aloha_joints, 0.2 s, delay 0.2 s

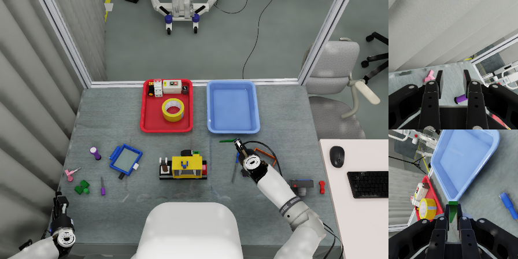R joints -43 -30 56 -76 -42 27 -10, 570 -203 155, 81 22 -54, -39 -48 -78, 13. L joints -2 75 -60 -103 47 -11 62, 324 499 165, 87 42 -25, 44 -46 77, 31. Camera -14 -23 1292, 49 0 -87, 1 -100 0
[-0.034, 1.314, -1.052, -1.802, 0.819, -0.198, 1.084, 0.35, -0.744, -0.532, 0.974, -1.321, -0.739, 0.466, -0.168, 0.15]

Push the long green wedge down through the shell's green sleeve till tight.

[-0.034, 1.314, -1.052, -1.802, 0.819, -0.198, 1.084, 0.35, -1.026, -0.473, 1.250, -1.505, -0.522, 0.869, -0.094, 0.00]
